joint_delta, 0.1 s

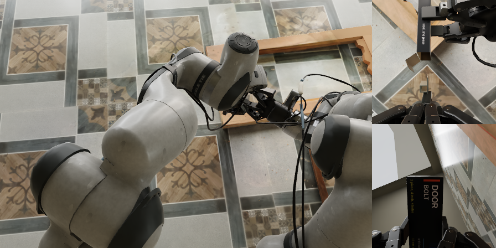R joints -10 25 -5 -138 106 92 -51, 546 -118 201, 51 86 1, -32 20 -93, 49. L joints -30 1 -3 -125 -1 125 1, 447 -53 254, -1 -2 -100, -55 -83 2, 1. Camera -2 57 1192, 39 1 -92, 6 -100 1

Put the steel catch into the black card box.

L498520499520520499477499
